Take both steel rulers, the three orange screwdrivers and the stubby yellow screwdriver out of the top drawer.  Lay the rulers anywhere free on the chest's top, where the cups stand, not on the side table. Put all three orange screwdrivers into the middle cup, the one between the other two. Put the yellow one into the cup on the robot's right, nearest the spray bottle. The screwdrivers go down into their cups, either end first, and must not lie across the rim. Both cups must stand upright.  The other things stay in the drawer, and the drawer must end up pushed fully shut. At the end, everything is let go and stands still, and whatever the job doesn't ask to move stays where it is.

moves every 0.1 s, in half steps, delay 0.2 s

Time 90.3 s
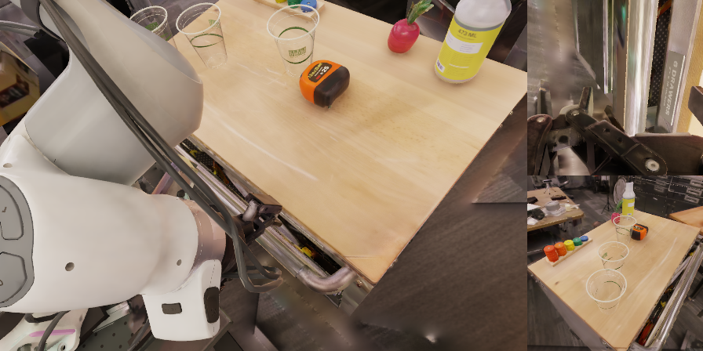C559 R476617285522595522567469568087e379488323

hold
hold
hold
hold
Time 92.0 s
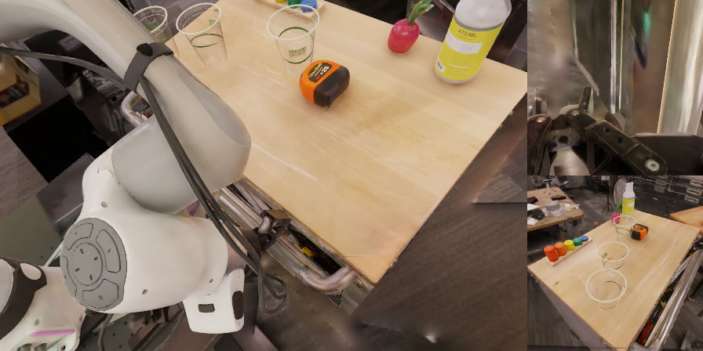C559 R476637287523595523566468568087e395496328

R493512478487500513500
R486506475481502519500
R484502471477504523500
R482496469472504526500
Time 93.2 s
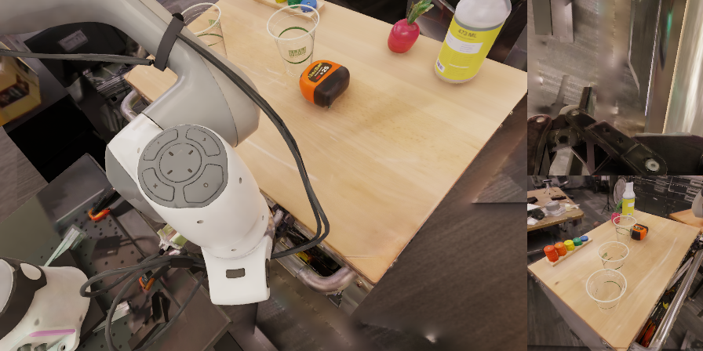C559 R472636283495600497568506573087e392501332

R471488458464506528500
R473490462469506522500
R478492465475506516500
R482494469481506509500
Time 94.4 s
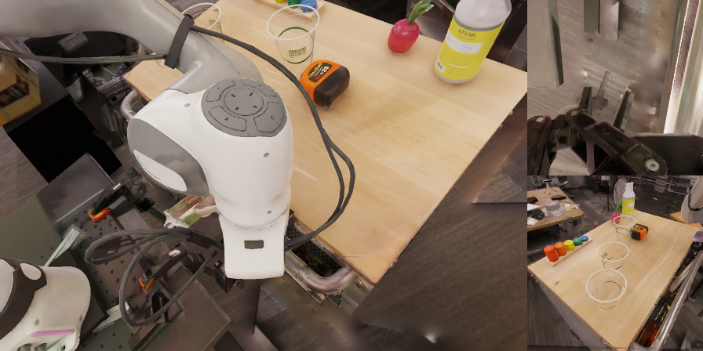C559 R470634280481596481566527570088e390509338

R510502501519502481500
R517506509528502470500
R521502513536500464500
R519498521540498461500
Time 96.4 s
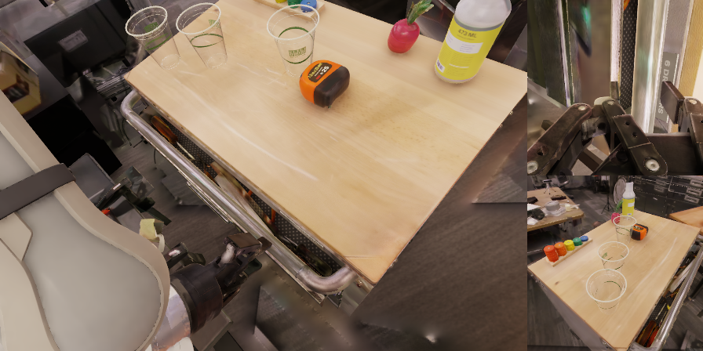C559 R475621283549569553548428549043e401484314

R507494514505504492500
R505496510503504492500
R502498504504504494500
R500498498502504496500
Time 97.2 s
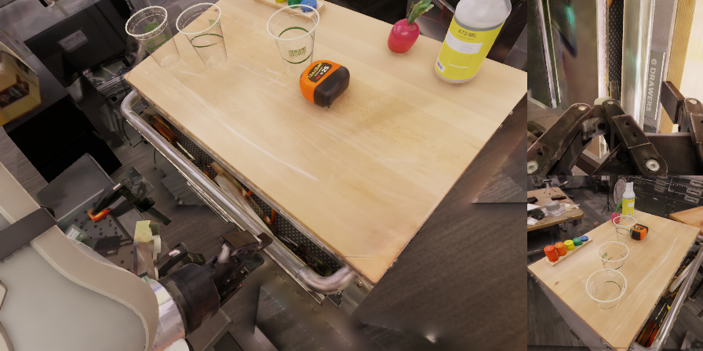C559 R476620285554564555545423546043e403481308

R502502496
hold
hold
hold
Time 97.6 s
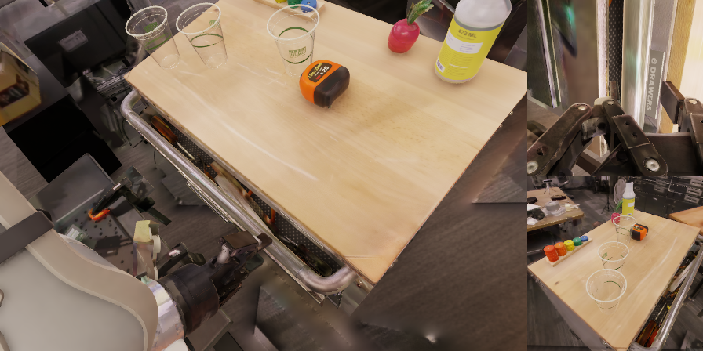C559 R475620285554564555545423546043e404480307

hold
R502500500509500489495
R504500502519500481495
R508506507523500477494
R512514507521500479500e584570533
R517524515517500485500e572586558
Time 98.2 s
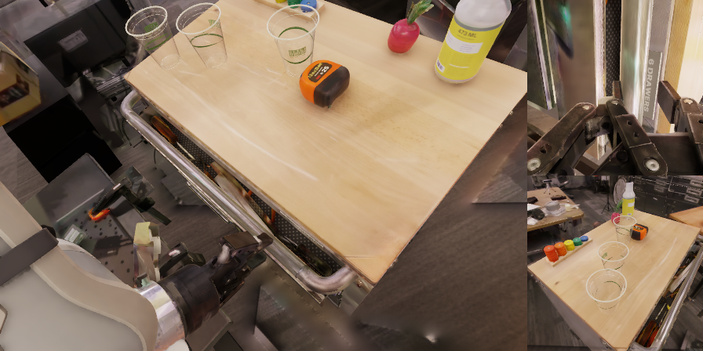C559 R477620286558557558540418541038e408482306

R518532523511496489500
R514534525508494493500
R500500500500500500500
R500500500
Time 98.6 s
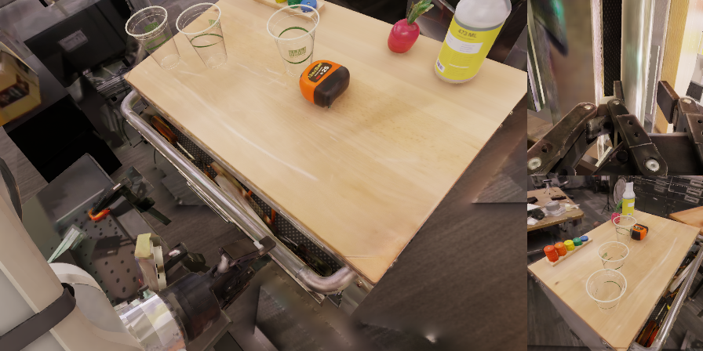C559 R478621285562551559536414536036e415486306

R495494490
R492494501
R490496507
R490496507e491500509
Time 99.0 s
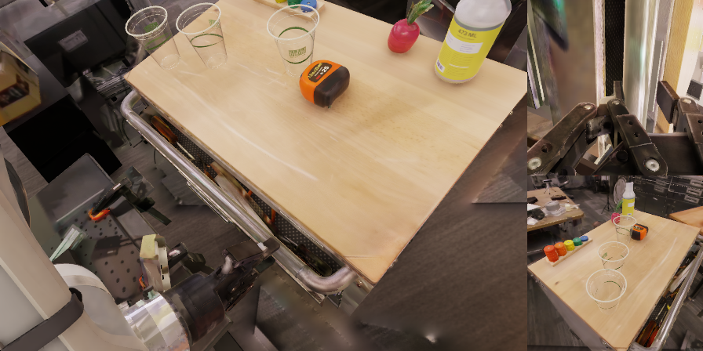C559 R479622284563551558536414536036e416486305

R489496509e493500510
R490498507
R492498505
R496500502
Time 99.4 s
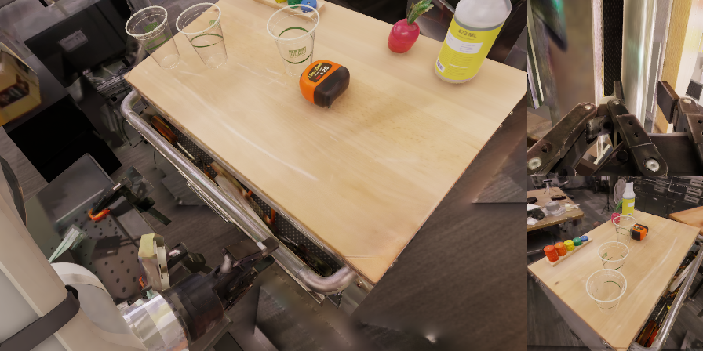C559 R478621285563551558536414537036e415486305

hold
hold
hold
R502502504504496498500
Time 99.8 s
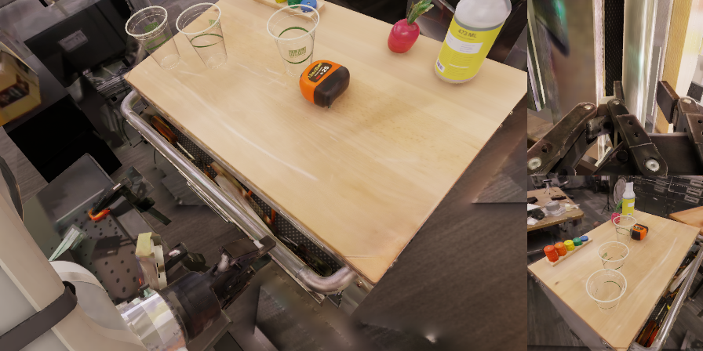C559 R477622285562552559537414537036e415486305

R501506508508492497500
R507512510508492497500e531560548
R510522507506494498500e534574564
R519528515502494498500
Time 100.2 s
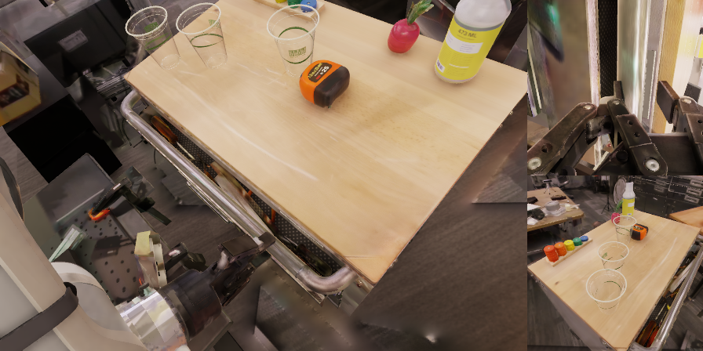C559 R477621287562550561536413535036e415486306

R525534520
R525530518e509580578
R527526514e501580580
R525524512
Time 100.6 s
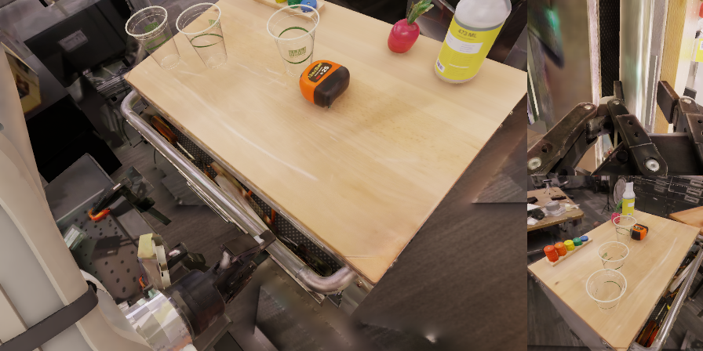C559 R478622289561548564534412533036e418493312

R525524514
R525524514e494572567
R527522512e494568561
R525522512
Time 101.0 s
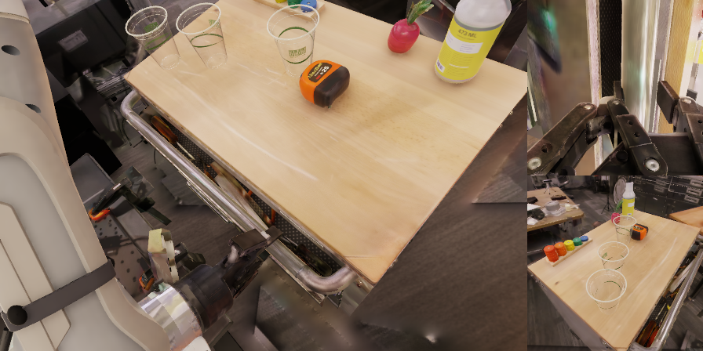C559 R480624290560548564534412533036e417498318

R523520513
R521518509
R516514505e502542528
R514514501e502538524
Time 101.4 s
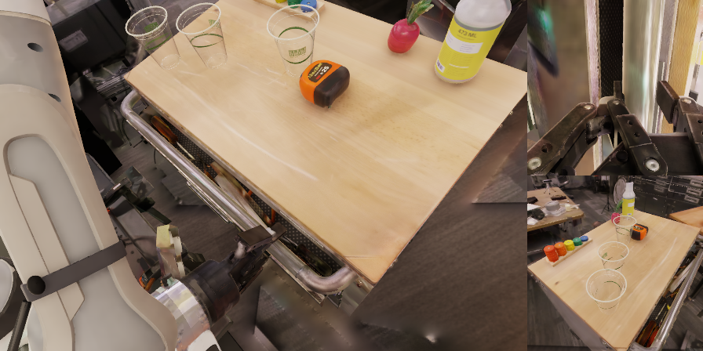C559 R482625292560548564535412534036e415502323

R512512501
R512512501
R510512501
R506510500
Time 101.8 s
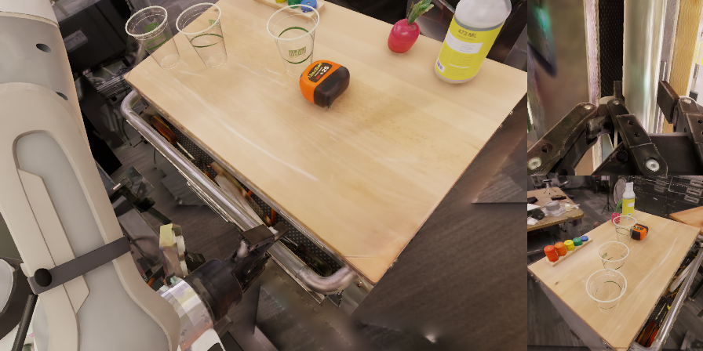C559 R483626292561548564534412534036e415504325

R500508498
R498504496
hold
hold
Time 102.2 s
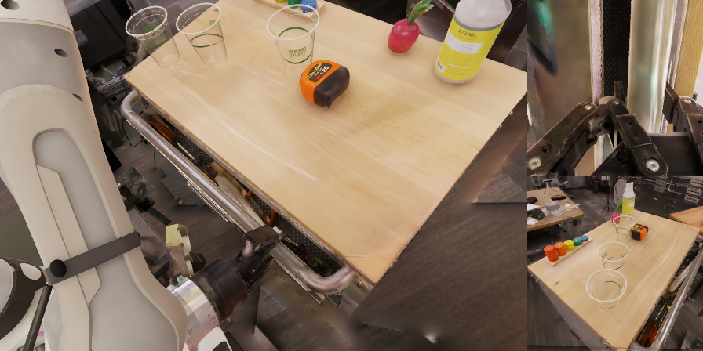C559 R484627293560548564533412534036e415507326

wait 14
R490510495
R485520491
R479528487498500502500
R473536486e515538513
R469538480492498505500e509540517
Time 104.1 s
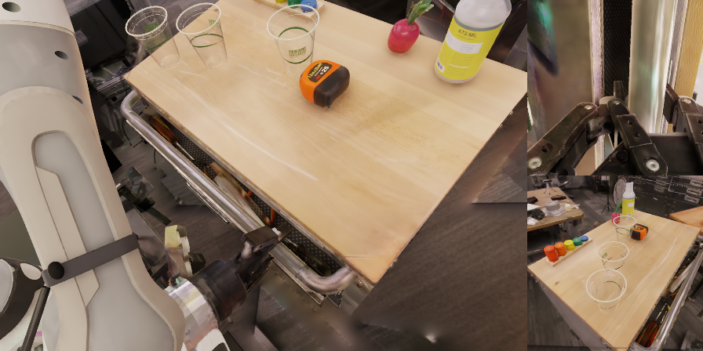C559 R483627292561548564534412533036e415507326

R464540476488498507500
R458538471485496513507
R452536467481494517507
R448534463475494522519
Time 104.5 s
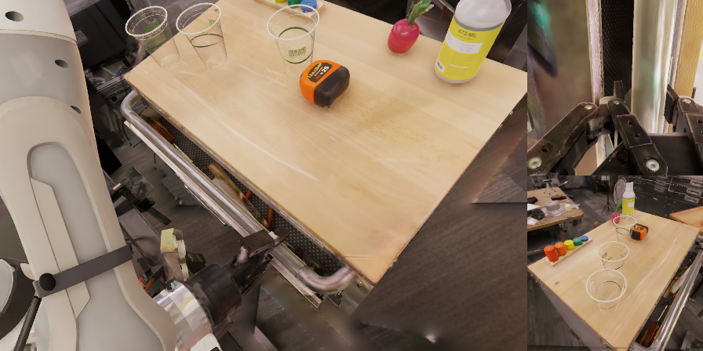C559 R482627290563546563534411531037e416507326

R445534459473494524513e455530543
R454536467477494523511e461532543
R454540469477494523514
R458536473479492523513
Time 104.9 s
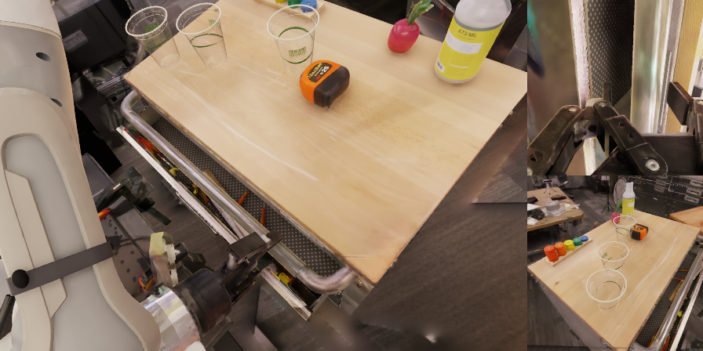C559 R478625286561552560538415536056e412506328

R462536476479492521510
R458540475479494521512
R460538476483494519511
R460536474483494519509
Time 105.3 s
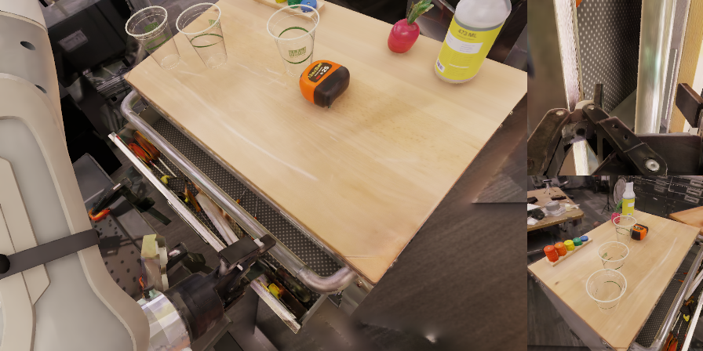C559 R476625284559556558540417539070e409506329

R458538473483494521500
R462534476485494519500e493520514
R464534476485494517500e495518512
R464534476487496517500
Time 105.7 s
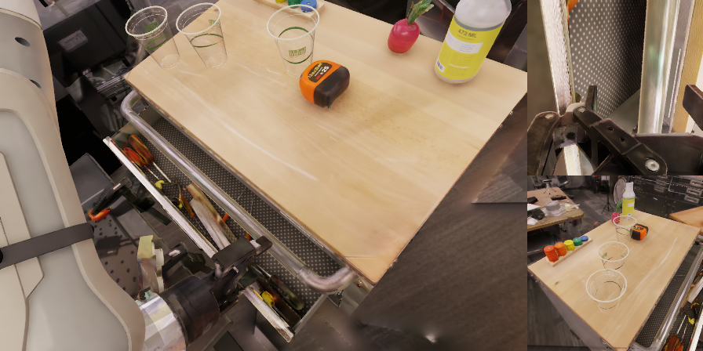C559 R475625283558559557542419541080e408506330

R466534476487496515500
R466534476487496515500
R466534476487496515500
R466534476487496515500
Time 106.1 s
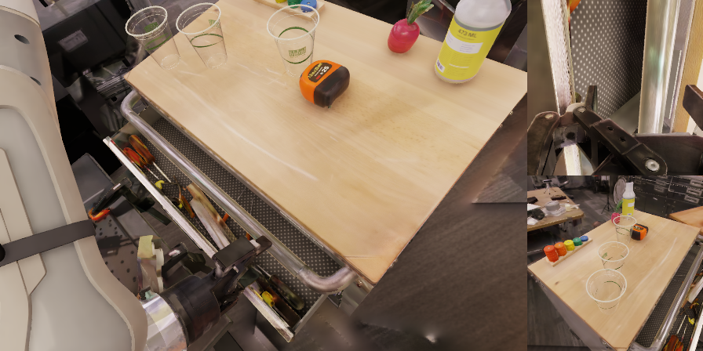C559 R475625283556559557542420542079e407506331

R466534476487498515500
R466534476487498515500
R475522486489498513496
R486508497491498511500
R473482482489496511494
R464454470491494509500
R468446466470478508492e414496528
R480446473450464507493e385524547
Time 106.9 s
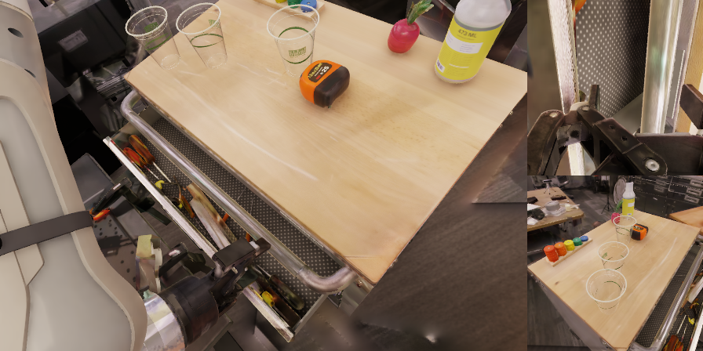C559 R473625282554563556544422544074e404506331

R501454486434448506489
R514458497424438505494
R524466500426426505492
R530472498432418504500
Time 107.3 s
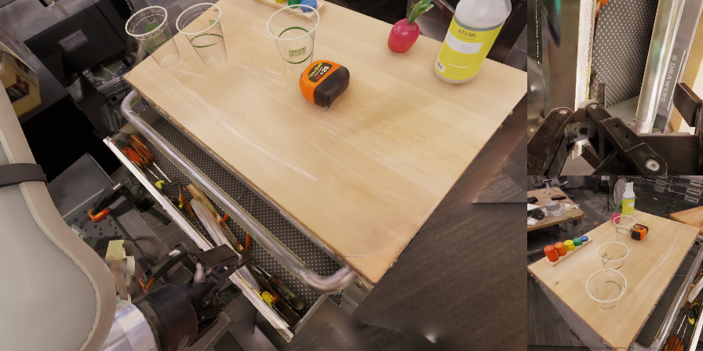C559 R468618276544576548541435564063e393505334

R534478494440412504495e491590541
R536484492448410505500e520574527
R536484498454406507495
R536486502458406509500
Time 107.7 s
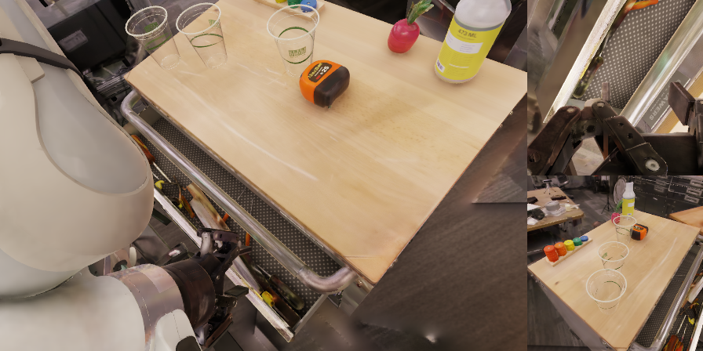C559 R470615276526590535512461591056e382515341

R536486502461404511495
R536488504461404511500
R536490506459404513495
R534492506457404513500
